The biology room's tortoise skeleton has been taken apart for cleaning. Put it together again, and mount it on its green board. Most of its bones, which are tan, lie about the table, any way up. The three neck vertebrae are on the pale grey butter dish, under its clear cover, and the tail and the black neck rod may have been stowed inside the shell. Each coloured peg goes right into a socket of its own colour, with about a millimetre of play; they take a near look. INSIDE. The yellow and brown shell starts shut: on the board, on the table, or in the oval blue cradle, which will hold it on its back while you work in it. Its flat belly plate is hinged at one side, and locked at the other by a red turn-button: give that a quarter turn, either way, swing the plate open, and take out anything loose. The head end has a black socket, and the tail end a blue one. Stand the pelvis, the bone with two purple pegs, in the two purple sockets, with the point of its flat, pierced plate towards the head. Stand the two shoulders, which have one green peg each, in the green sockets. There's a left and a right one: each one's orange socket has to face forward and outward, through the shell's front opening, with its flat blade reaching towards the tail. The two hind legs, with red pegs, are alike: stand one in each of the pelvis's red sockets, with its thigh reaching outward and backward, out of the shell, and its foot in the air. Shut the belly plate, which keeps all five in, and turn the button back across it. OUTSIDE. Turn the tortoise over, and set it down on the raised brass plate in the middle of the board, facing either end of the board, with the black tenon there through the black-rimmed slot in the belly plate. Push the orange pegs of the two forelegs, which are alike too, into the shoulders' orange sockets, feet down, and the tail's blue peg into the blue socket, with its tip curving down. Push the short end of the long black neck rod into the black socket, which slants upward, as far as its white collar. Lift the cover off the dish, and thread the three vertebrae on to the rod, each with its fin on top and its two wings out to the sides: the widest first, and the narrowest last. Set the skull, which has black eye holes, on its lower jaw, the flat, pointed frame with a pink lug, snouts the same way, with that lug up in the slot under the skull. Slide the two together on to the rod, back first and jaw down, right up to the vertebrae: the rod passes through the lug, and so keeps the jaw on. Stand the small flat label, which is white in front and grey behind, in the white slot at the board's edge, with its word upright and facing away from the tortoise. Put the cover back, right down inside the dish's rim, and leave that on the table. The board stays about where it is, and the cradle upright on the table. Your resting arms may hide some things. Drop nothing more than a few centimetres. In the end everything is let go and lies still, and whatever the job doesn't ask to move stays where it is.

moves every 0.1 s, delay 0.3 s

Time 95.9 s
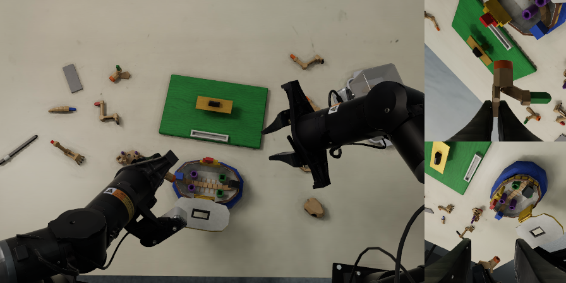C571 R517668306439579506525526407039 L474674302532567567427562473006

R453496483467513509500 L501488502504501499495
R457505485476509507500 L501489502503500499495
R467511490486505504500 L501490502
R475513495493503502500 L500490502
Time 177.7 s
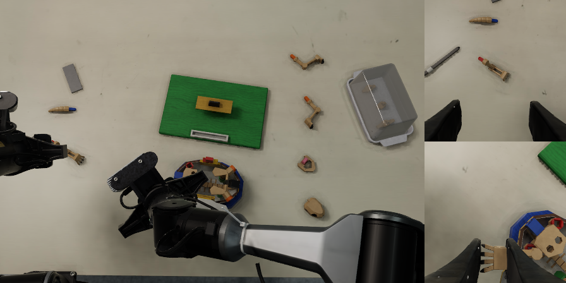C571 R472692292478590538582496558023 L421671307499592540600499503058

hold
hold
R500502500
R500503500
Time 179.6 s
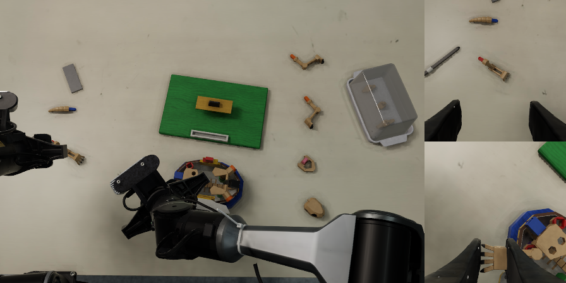C571 R472696292479590539582494558023 L421671307499592540600499503057

R499503500
R500502500
R500502500
R500502499
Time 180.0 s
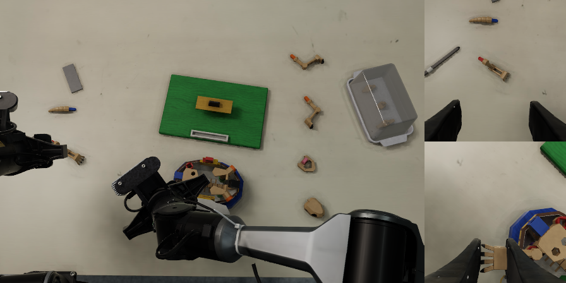C571 R472698292479590539581494558023 L421671307499592540600499503057

R499502499
R499502499
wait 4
R500501500500500501514
R500501500500500501512
R500500500500500500508
R501497502
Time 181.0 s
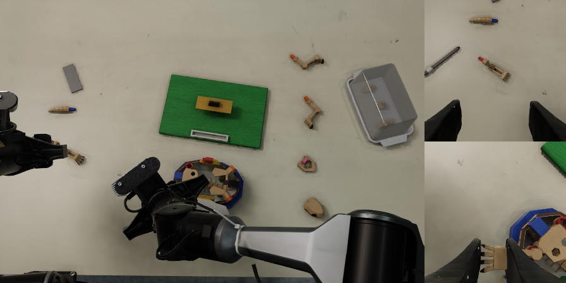C571 R472698292478589539581495558024 L421671307499592540600499503057

R501496502
R501497502
R503488498
R505479494
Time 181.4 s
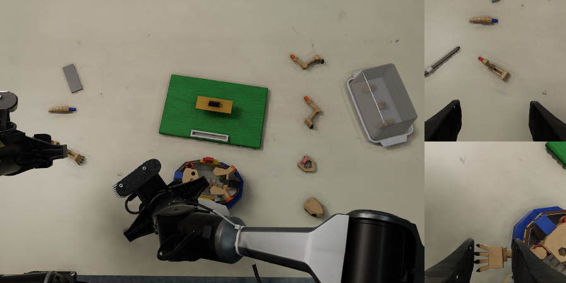C571 R472699291477590538581496558034 L421671307499592540600499503057

R506473492
R505471489
R502479491
R501487494
R500493497
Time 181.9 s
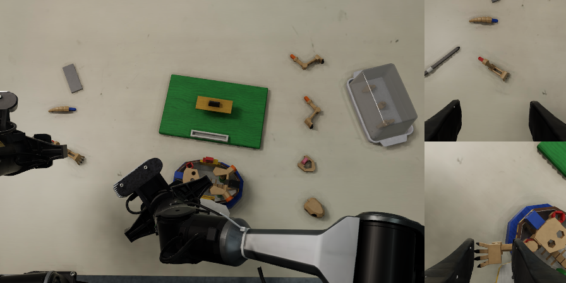C571 R474695291479589539582494558034 L421671307499592540600499503057

R499494498
R499494498
R499494498
R499495498
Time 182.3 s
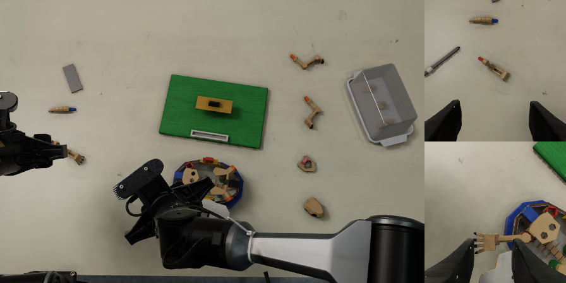C571 R475692289479590539582494557034 L421671307499592540600499503057

R499497498
R499498499
hold
hold
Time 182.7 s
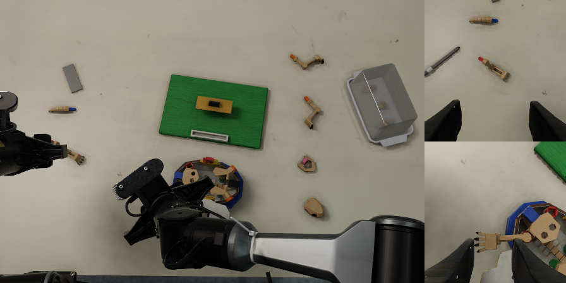C571 R474690289478589539582495558034 L421671307499592540600499503057

hold
hold
hold
hold
R505499506500501499500 L500504500498504503500
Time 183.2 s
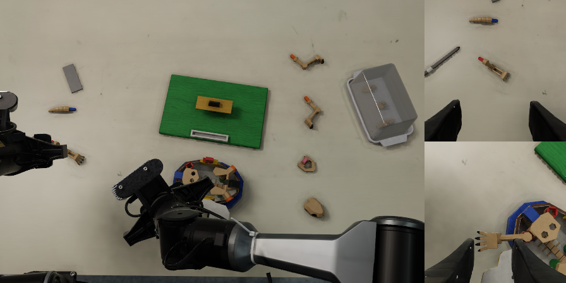C571 R474690289478589539581495558034 L421671307499592540600499503057

R510497512500502499500 L499508500496508506500
R524492525499505499500 L496517499491518514488
R537489538499509498500 L496524499488528520488
R552489545498511497500 L495527500486534524493
R560490546497512497500 L495527501485537526500
R565490542497512497500 L495525503485538525500
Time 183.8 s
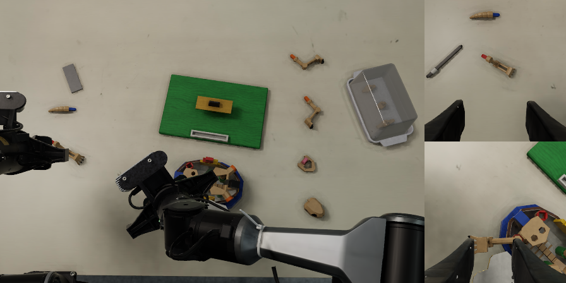C571 R477687293478589539583496556034 L420674307495594535599508492049

R567490538497512497500 L495523504485539525500
R570490532497512498500 L496521505485540524500
R572491528497512498500 L497520506485540524500
R574492521497512499500 L499518508485540524489
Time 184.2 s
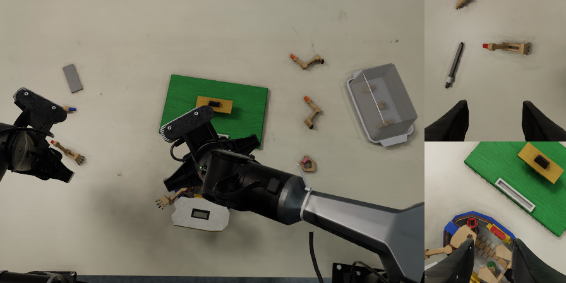C571 R493683307485590540589495545034 L418682307483596524586526457046

R575493516497512499500 L500517509485540523489
R576493509497512499500 L502515510485540523494
R576494504497512500500 L503514510485541522500
R576495496497512500500 L506514511485541522500
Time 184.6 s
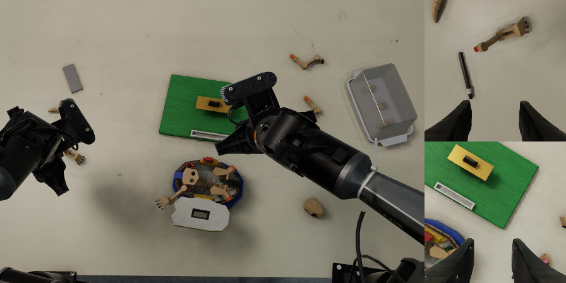C571 R519677318491591539595496531034 L417690309465592518545533417038

R576496490497512501500 L507514512485541522500
R574497482498513501500 L509513512485539522500
R572498476499514502500 L510511512486538521500
R562500472500513502500 L509508509489529517500
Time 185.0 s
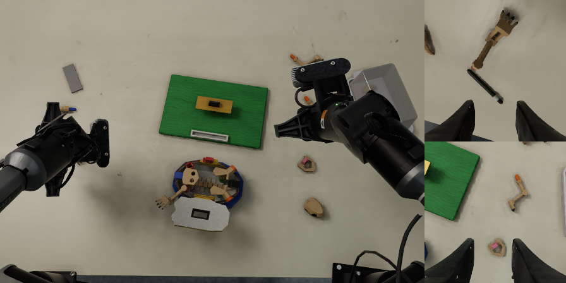C571 R544673320496592539599497517034 L418695312453585522496523403036

R553502471501512502500 L507506506492522513500
R536503476500508501500 L504503503495512507500
R524504482500506501500 L501501500497506504500
R512504490 L500500499498503502500
